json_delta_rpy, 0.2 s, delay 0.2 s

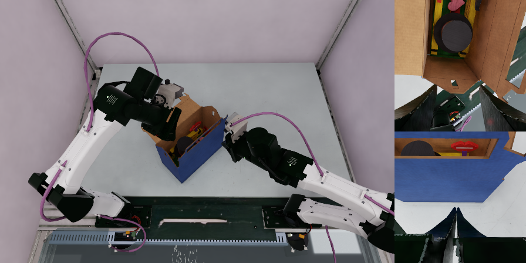R 205 -58 207, 64 65 -41, 71 -70 0, 0. L 211 125 274, 28 -44 -86, -60 -77 20, 54. Camera -163 11 941, 49 3 -87, 0 -100 -3

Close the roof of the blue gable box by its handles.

{"right": {"position": {"x": 0.5, "y": 0.1, "z": 0.0}}, "left": {"position": {"x": -4.8, "y": 17.2, "z": -7.9}, "rotation": {"roll": -6.8, "pitch": 1.9, "yaw": 3.2}, "grip": 0.44}}
